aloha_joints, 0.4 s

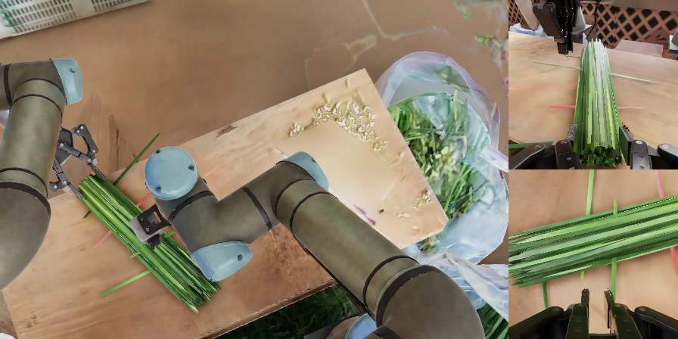R joints 100 -94 136 -131 -90 92, 328 -55 61, -1 0 -100, 99 16 -1, 18. L joints 73 -47 80 -74 -124 -24, 489 87 41, -77 -34 -54, -41 91 0, 48. Camera -16 -32 1353, 30 -13 -95, -39 -92 0
[1.278, -0.815, 1.390, -1.290, -2.161, -0.425, 0.54, 1.751, -1.645, 2.365, -2.285, -1.577, 1.606, 0.21]

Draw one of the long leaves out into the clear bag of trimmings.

[1.277, -0.815, 1.391, -1.291, -2.162, -0.426, 0.22, 1.754, -1.604, 2.356, -2.318, -1.577, 1.608, 0.20]
